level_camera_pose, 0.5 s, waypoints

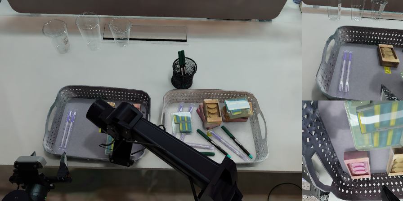R -52 755 317, 9 93 36, -97 1 23, 85. L -292 750 232, 3 24 97, 100 -6 -2, 88. Camera 870, 1 87 49, 100 -1 0
R487689329509593536403501523085 L427687308503524597600494498088

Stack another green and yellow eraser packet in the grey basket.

R522684340524594524429500571086
